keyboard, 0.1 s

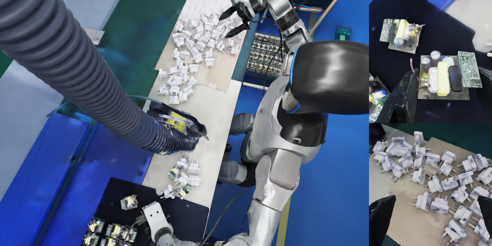R 149 584 572, -78 59 -18, -17 7 98, 82. L -110 718 -72, -43 74 51, 87 21 44, 49. Camera 758, 0 95 32, 100 0 0

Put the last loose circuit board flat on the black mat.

L> a1 f3 x42
